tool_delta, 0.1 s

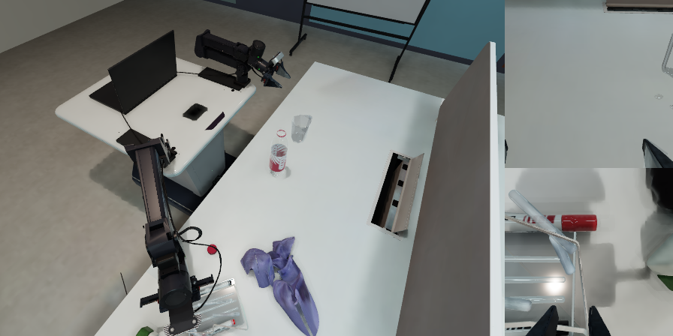R -180 717 85, -2 92 -39, -93 -15 -32, 20. L 150 681 1027, 82 31 -48, -50 -1 -87, 88. Camera 792, 0 80 60, 100 0 0

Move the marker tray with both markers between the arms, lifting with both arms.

R498500504499497500499 L500500500
